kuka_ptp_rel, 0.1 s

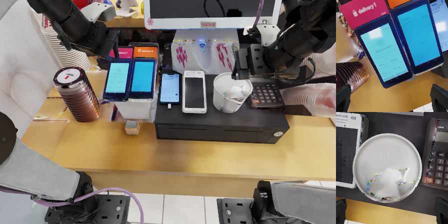R joints 3 70 75 -68 -7 -2, 277 -194 259, 45 15 -88, 14 -99 -9, 82. L joints -2 86 96 -77 9 20, 324 193 290, 39 -17 -91, -40 -92 -1, 83. Camera -83 -1 561, 62 4 -79, 3 -100 -2

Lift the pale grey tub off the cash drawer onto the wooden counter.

R: PTP_REL {A1 -1.53, A2 -0.86, A3 -1.85, A4 1.44, A5 -1.90, A6 -1.96}
R: GRIP(82.0)
L: PTP_REL {A1 -1.52, A2 1.25, A3 0.61, A4 0.39, A5 0.54, A6 1.37}
L: GRIP(81.9)
